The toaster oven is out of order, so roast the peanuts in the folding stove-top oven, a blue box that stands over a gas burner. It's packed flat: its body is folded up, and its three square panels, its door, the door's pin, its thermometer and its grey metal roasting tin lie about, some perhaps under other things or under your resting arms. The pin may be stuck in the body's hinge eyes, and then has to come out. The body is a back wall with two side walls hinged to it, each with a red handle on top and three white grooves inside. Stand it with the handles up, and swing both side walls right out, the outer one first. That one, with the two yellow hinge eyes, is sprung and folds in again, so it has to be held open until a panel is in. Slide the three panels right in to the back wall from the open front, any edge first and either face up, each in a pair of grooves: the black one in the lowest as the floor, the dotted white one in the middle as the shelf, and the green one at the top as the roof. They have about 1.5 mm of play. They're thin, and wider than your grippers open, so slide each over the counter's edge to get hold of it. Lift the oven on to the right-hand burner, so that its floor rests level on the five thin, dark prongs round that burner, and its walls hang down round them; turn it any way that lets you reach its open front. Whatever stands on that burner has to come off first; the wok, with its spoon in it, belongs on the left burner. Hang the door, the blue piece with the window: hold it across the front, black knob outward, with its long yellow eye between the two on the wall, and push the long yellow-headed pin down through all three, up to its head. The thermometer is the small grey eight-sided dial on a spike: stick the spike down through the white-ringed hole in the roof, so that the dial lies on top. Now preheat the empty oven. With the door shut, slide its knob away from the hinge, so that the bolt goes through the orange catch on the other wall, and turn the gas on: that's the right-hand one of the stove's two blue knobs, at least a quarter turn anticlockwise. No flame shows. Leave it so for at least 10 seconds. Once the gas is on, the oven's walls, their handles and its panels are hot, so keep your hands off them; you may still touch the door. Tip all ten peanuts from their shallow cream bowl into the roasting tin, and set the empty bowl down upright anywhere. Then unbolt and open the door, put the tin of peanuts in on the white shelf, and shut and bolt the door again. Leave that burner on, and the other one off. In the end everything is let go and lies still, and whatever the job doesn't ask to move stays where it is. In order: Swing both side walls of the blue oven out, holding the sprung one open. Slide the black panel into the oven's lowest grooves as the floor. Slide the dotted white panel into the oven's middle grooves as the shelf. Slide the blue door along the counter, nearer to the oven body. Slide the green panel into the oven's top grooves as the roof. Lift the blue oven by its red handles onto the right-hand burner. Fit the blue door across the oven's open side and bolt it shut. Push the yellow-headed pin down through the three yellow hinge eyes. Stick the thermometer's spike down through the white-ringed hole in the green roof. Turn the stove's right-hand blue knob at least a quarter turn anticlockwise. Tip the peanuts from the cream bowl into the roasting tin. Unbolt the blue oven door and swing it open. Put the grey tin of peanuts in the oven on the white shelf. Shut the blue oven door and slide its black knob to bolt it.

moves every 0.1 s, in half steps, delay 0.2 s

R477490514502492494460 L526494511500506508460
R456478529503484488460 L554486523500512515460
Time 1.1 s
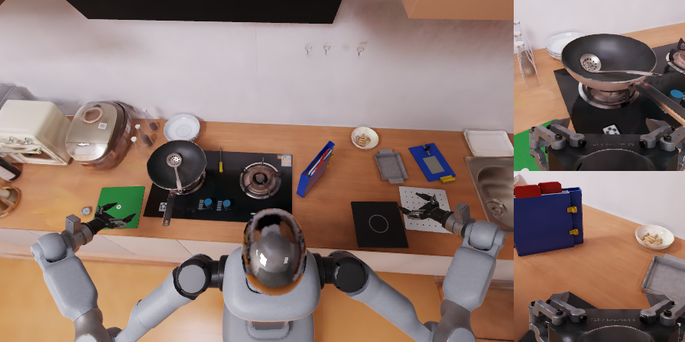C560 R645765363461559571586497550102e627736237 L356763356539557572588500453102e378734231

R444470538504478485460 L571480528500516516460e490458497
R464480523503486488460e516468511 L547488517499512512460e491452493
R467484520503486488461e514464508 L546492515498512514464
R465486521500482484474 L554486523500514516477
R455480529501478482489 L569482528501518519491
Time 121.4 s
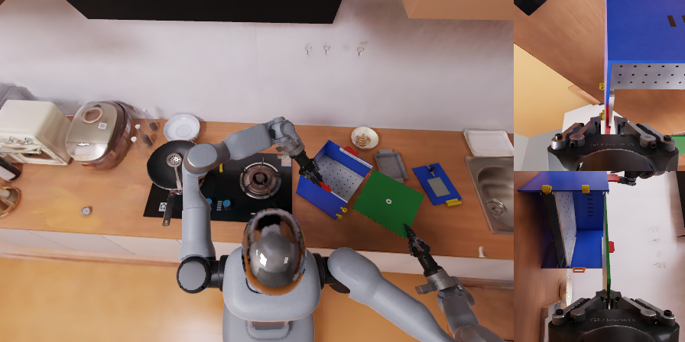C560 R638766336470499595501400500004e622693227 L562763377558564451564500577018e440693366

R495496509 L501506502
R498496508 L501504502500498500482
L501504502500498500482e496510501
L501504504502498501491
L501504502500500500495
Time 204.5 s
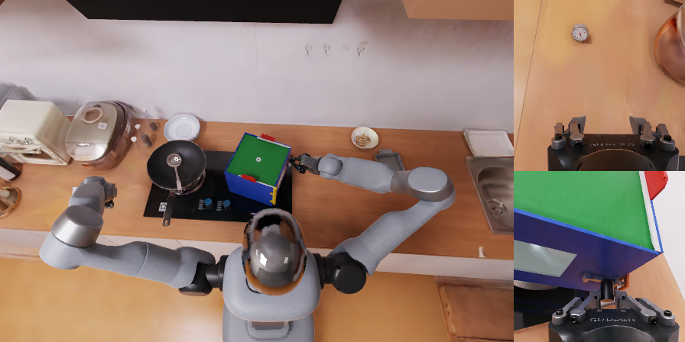C560 R533783422462573556535455582018e621679331 L327774373467589531502468595061e390647291

L456518500492502506500e507510558
L460520501490502506500e513510566
L443526495485504508500
L437532497485504508500
L457520498490502506500e505522557
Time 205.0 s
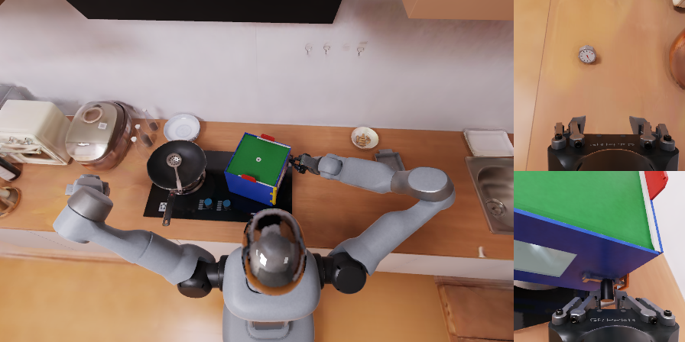C560 R533783422462573556535455582018e621679331 L315781372463590523505477597061e390650304

L458518503491504504500e513522566
L443524496486506506500
L437530495485506508500
L460520501490504506500e503534549
L468514503493504504500e509528550
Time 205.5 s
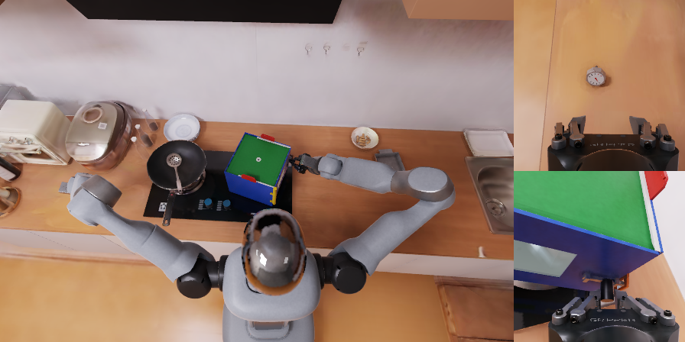C560 R533783422462573556535455582018e621679331 L300788371458590514509488599061e388659317

L465514499490506506500
L468516495491504504500
L477514500493502502500
L482510503495502503500e506522529
L489510501e510520530
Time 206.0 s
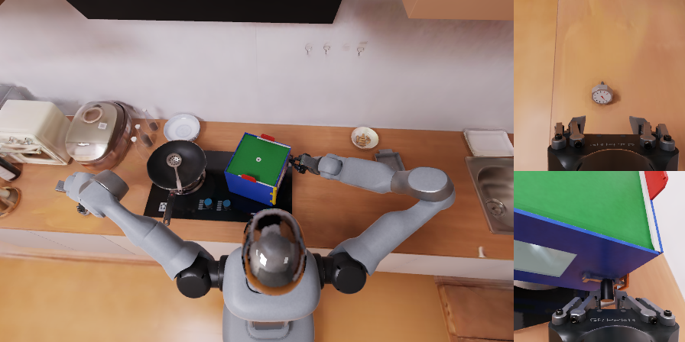C560 R533783422462573556535455582018e621679331 L290792370455589509513496599061e387667326

L490508499496504501500
L490508497
L492508498496502501500
L494508500
L495508503
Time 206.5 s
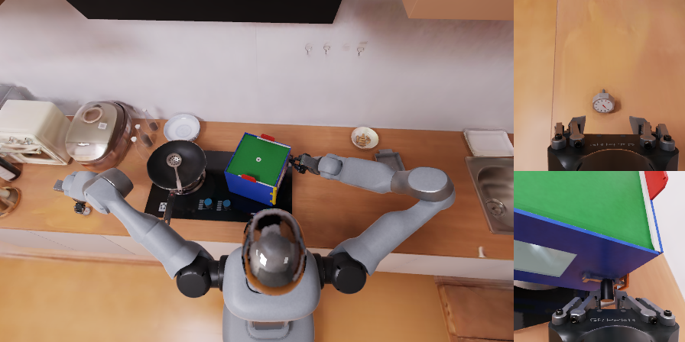C560 R533783422462573556535455582018e621679331 L287793370454588508514499599061e387671330

L498508499498502501500e506510514
L504506499e508506515
L505504497
L503504497
L505506497
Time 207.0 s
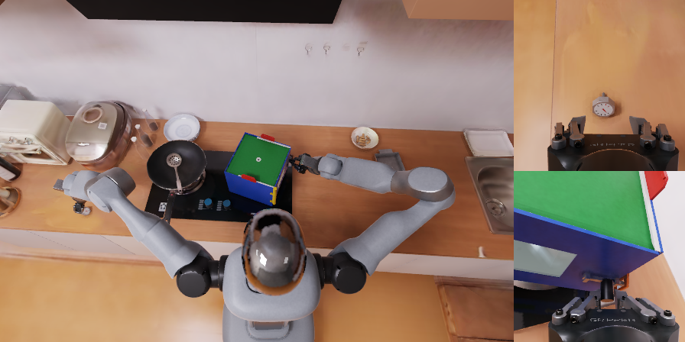C560 R533783422462573556535455582018e621679331 L285794371453588507515500599061e388673332

L505506497
L505504497
L505504497
L505504497
L504504499
L504504499
L504504499
L504504499
L504504499
L504504499
L504504499
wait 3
R500500500502500501514 L489526503
R500500500502500501513 L476552504
R501502496500500500510 L469556500499500498500
R498504493 L469544506
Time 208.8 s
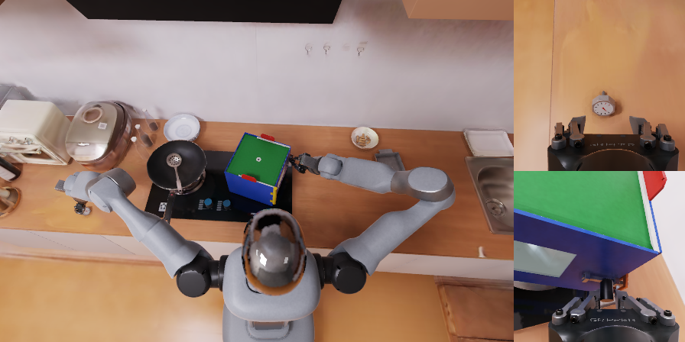C560 R533782422462572558535454581028e621678329 L284800370454588506515501599061e386677333

R511482476 L475528509
R523460461 L482524505
R517466469 L489514503
R512488479498498499494 L489514501
R517498484496498499494 L487520503
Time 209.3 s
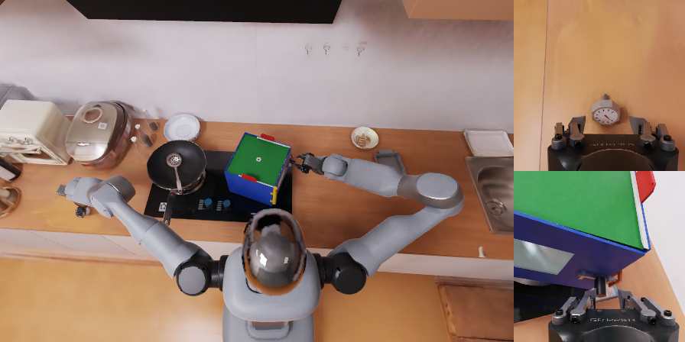C560 R536777419462572558535453581030e624677324 L279809371454589506516501599061e381688333

R540504499496502499500 L490516499
R561508511 L494504498
R554510513 L498498501
R554510515499504498500 L498498499500500500460
R560512515 L498498499500500500460
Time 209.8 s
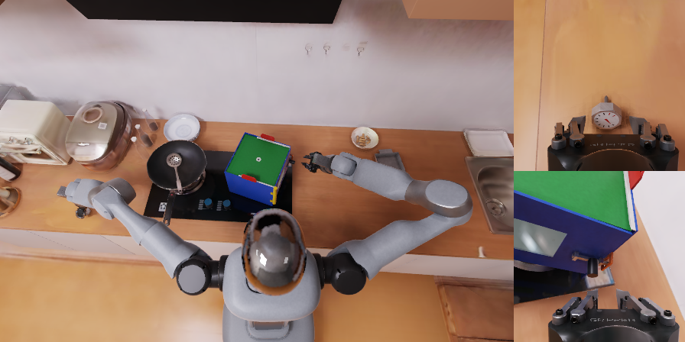C560 R545776420463573557535454582024e628678318 L278812371454589506516501599061e380692333

R570512517497504497500 L498498499500500500460
R549510512 L498498499500500500461
R544510512 L498498499500500500461
R556514514496502499500 L498500499500500500461
R571516520497506497500
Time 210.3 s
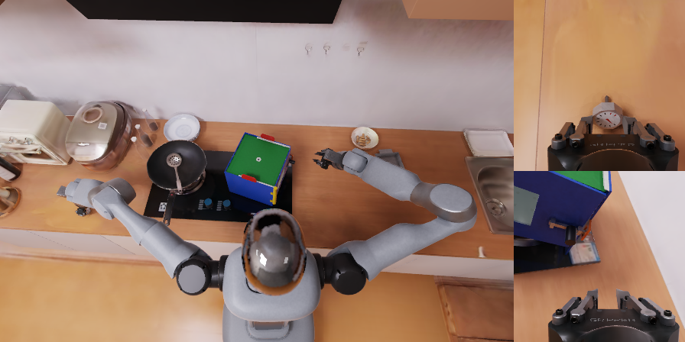C560 R559778425466574558536453581024e630679315 L278812372454589506516501599040e380692333

R544510512
R545512510497502497500e510516494
R556516514e509518496
R569518519498504499500
R547516509
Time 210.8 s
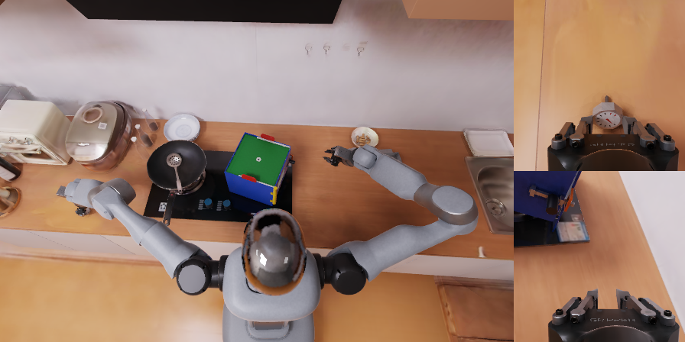C560 R575780430469576557536454581024e632682314 L277811372454589506516501599040e380692333

R545518509496502499500
R554520513497502497500
R570524517497504495500
R543518508
R545518510496502499500 L500480500
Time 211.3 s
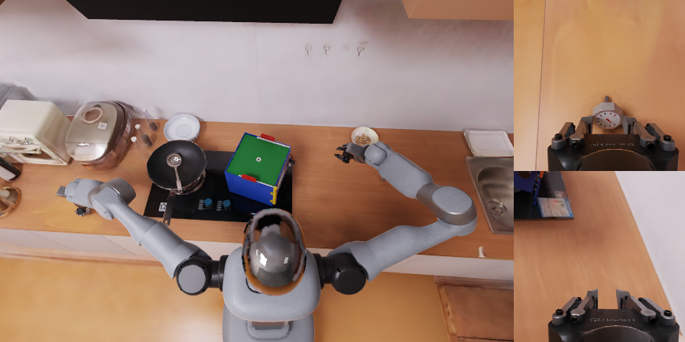C560 R590783435472576558538453580024e632684314 L277812372454589506516501599040e380691333

R554522513496502499500 L500462500
R567526519497504497500 L499450502
R543520510 L500468500
R543520508497502497500e501516511 L501470498
R553524513e500520516 L501462496
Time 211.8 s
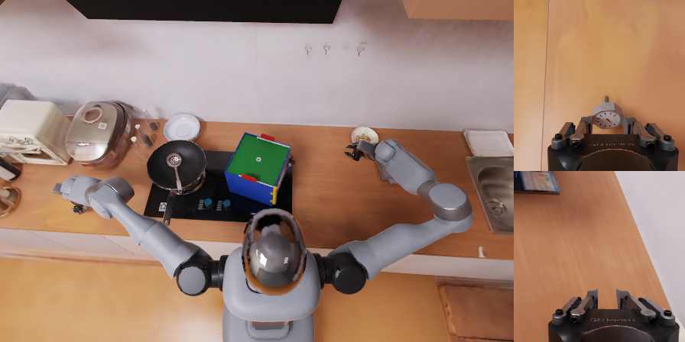C560 R603786440475578558539453579024e632686317 L277804372454589507516501599040e381686332

R567526519497504497500 L499452502
R547522511 L498468499
R540518511 L499488498
R550524514496500499500 L501498496
R564528516497504497500
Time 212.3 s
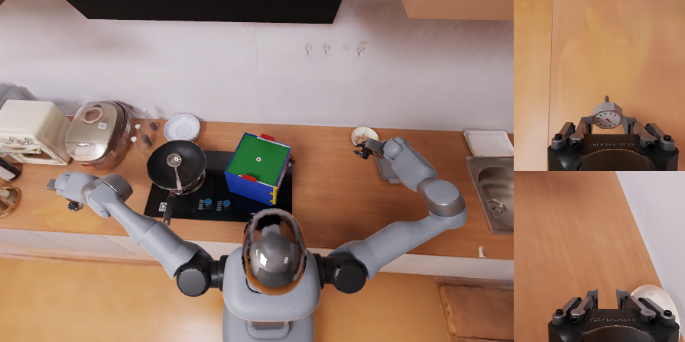C560 R615790444477579557539453579024e631689322 L277797372454589507516501599040e382682331

R542520512
R535518508497502497500
R531516509
R527516508
R524516503
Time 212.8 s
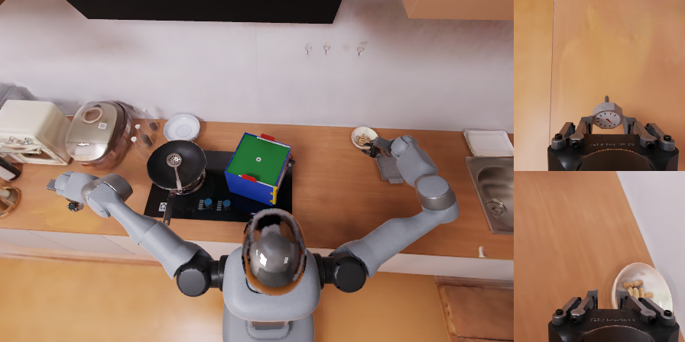C560 R628794448480580557540453579024e629692327 L277797372454589506516501599040e382682331

R518514501
R514510502498502499500
R508510500
R504510499
R506510500
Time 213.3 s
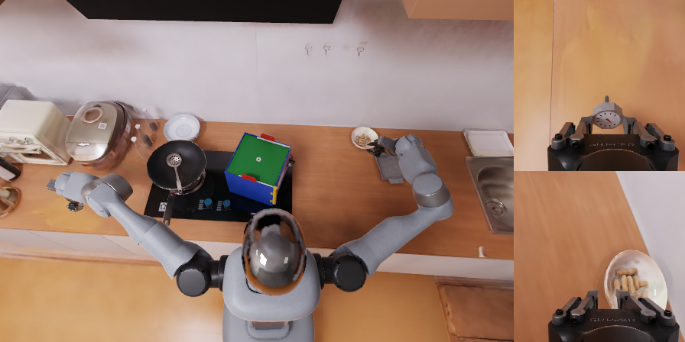C560 R633796450481580557541453579024e628695329 L277796372454589506516501599040e382681331

R506510500
R506510500
R501508496
R497506495
R495506496
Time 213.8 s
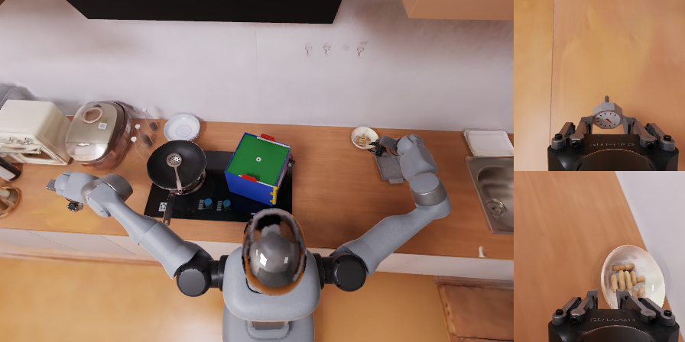C560 R636797451482580557541453578024e627696331 L277796372454589506516501599040e382681331

R495506496
R493506494
R493506494
R493506494
R493506494
R493506494
R493506494
R493508494
R493508494
R497506495
R497506495
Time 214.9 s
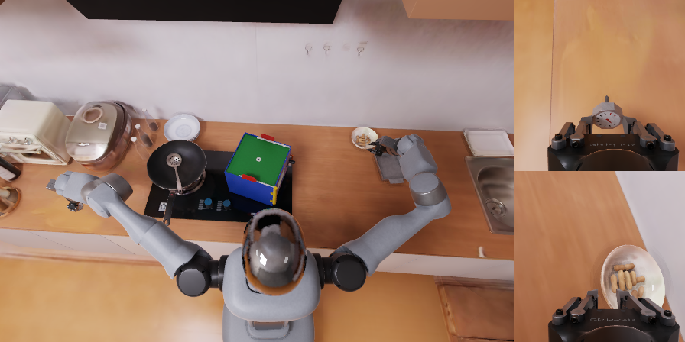C560 R635797451481580557540453579024e627696331 L277796372454589506516501599040e384679331

R497506495 L521458500499498504490
R497506495 L544414500498496508490
R497506495 L560396508498496506490
R497504497 L565408497498492501490
R497504497 L568416496496492501490
R497504497 L572414503498494501490
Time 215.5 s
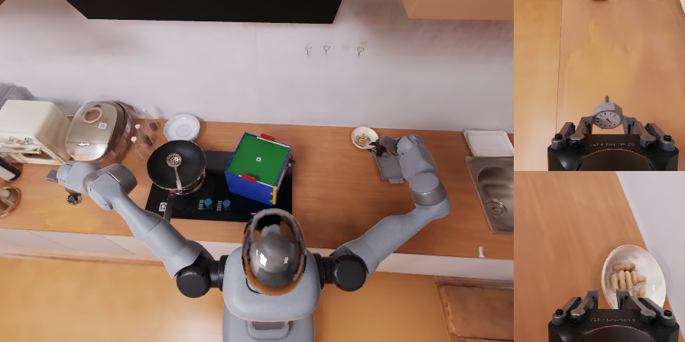C560 R635797450481580557540453579024e627696331 L287776372450586503512503599040e395664331

R497504497 L579422508498494499490
R497504497 L585428507499492498490
R499504498 L594438514499492496490e556446472
L600444520499494496490e552452469
L591464523499496496490
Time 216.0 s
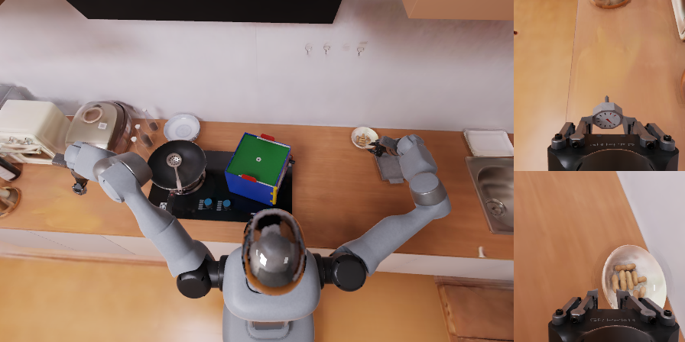C560 R635797450481580557540454579024e627696331 L307755374449586498505506600040e412648328

L575476521499496496490
L568484515
L548488513e505482474
L552492515501498496490e497484472
L565496514502494492490
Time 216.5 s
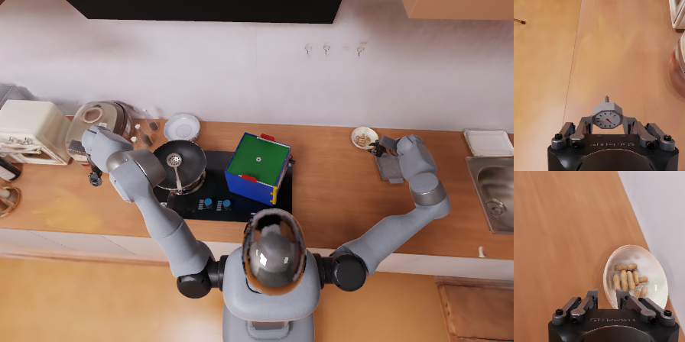C560 R635798450481580556540454579024e627696331 L326746379451587496502506600040e422640324

L574490525502496494490
L550492516
L550496516499500496490e500492484
L564498516500496494490e497490481
L576496525502498492490
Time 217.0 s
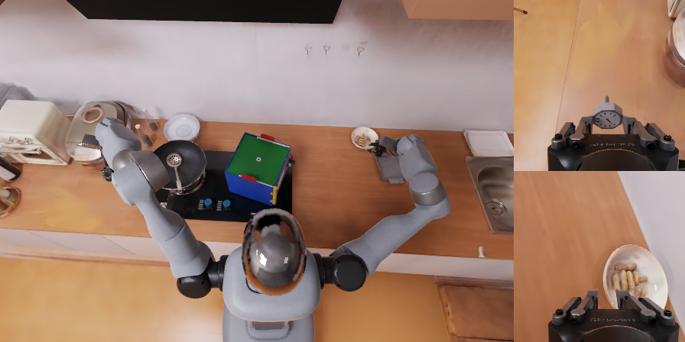C560 R635798450481580557540454579024e627696331 L340745382454589494498506600040e426637320

L551498516
L550496516502498494490
L564496516502496492490e494494484
L574492525502498492490e491494481
L551498516502498494490
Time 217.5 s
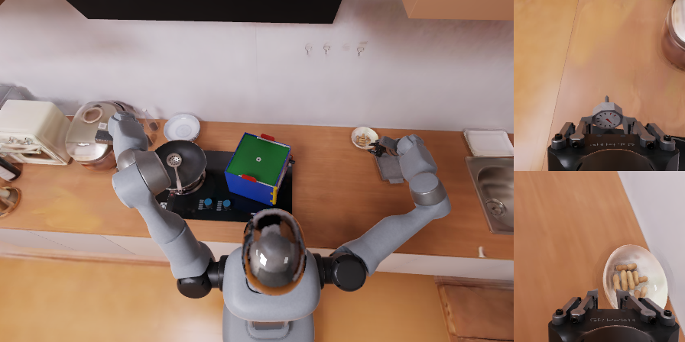C560 R635798450481580557540454579024e627696331 L355743386459591494495505600040e427636318

L551498518502498494490
L564496518502498492490e493498490
L574494525503498490490e487498488
L552498515502498492490
L551496518502498492490
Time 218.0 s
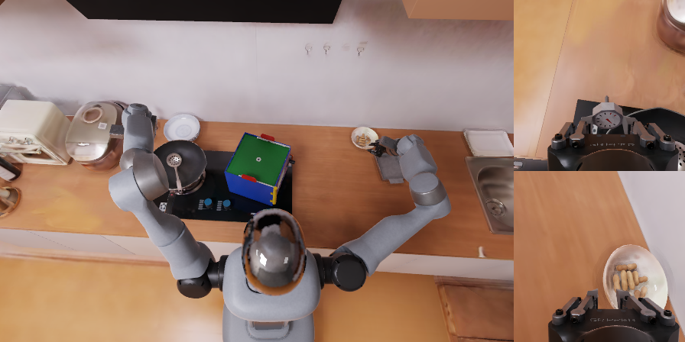C560 R635798450481580557540454579024e627696331 L371742390465594494492504600040e426635315

L564494518503498490490
L574492525503498490490e491500495
L551494516502498492490e481502495
L551496518503500490490
L563494520503498488490
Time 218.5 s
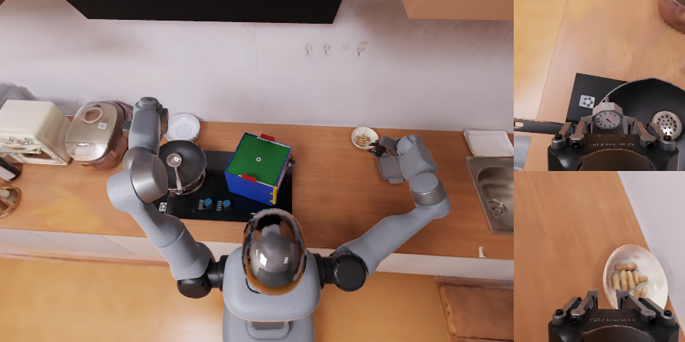C560 R635798450481580557540454579024e627696331 L384741394471596494489503599040e426634314

L574492525503498488490
L550494516502498492490
L550496516503498490490e486504498
L563496520503498488490e482504499
L574492525504500487490
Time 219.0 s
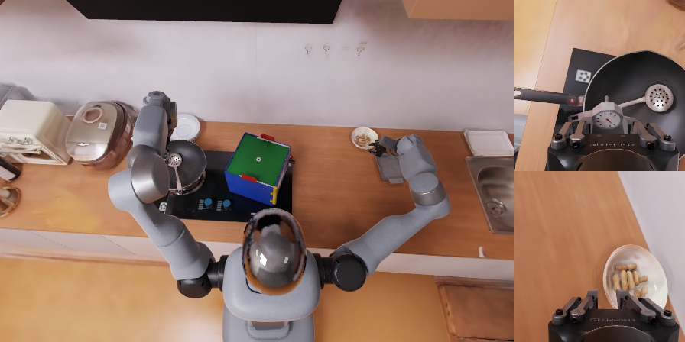C560 R635798450481580557540454579024e627696331 L399739398480598496486502599040e426634314

L553494517503500490490
L550496514503498490490
L565494518504498487490
L573492520504498485490
L550496514503498490490e484506504
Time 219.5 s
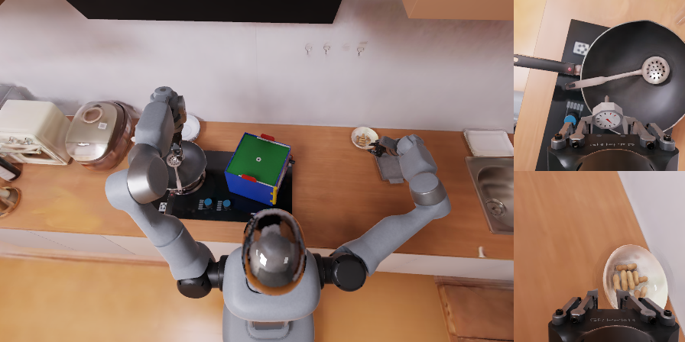C560 R635798450481580557540454579024e627696331 L413738402489599498485500599040e424635315

L550498514503500490490e482508505
L566498516502498484490
L576496519505498483490
L550496514503500488490
L553498511501500488490
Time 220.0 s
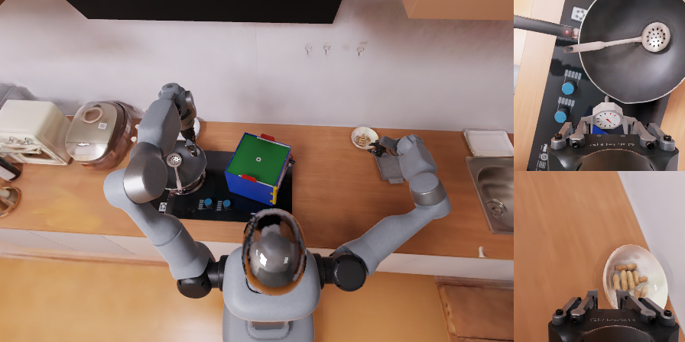C560 R635798450481580557540454579024e627696331 L430737407502600502482499598040e422636316

L567500513502498484490
L575500515505498483490e481510507
L552500508503498488490e480510505
L554504507502500486490
L570504509503500482490
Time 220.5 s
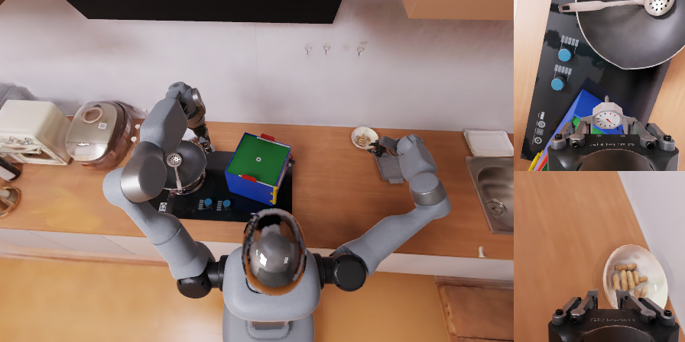C560 R635798450481580557540454579024e627696331 L444736409513599504480498598040e421637317

L576504509503498482490
L553502504502498486490
L551504502502500486490
L567506506503498482490
L578508503503500480490
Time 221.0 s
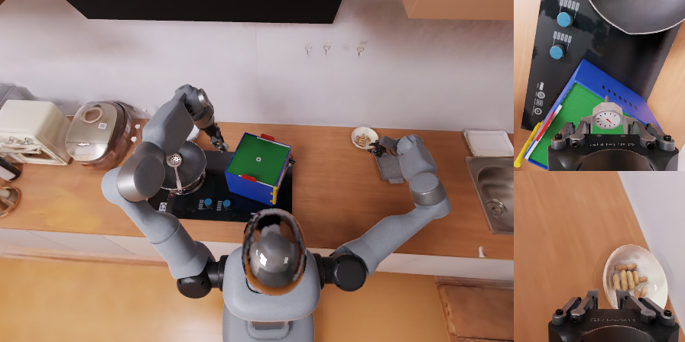C560 R635798450481580557540454579024e627696331 L459737412527596508478498598040e418639319

L552506500501500488490
L552506498502500486490
L570506503503498482490e480516513
L577512499502500480490
L555508497500500485490
